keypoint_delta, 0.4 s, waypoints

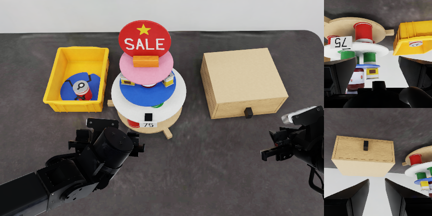R 263 531 250, -19 71 68, -97 0 -26, 24. L -128 583 279, 1 61 80, -100 -6 6, 70. Camera 734, -1 86 51, 100 1 0

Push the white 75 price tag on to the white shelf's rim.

R500500500 L398457492519526490525523467
